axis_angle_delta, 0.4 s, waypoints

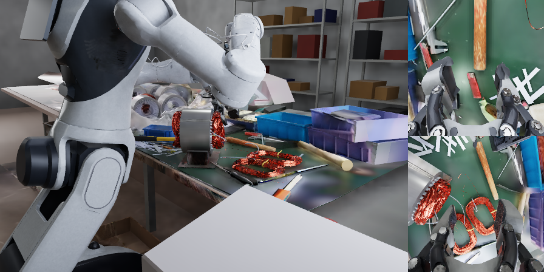R 426 -136 264, 38 51 -77, 93 -23 30, 59. L 547 31 107, 32 -36 -88, -95 -13 -30, 56. Camera -448 -1048 396, 60 76 -24, 79 -62 0

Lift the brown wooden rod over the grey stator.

right position: 0.3 0.9 0.3; rotation: -0.38 -0.06 0.92 1.7; gripper: 5.8
left position: 0.3 -1.1 -0.5; rotation: 0.60 0.15 -0.79 2.1; gripper: 5.6
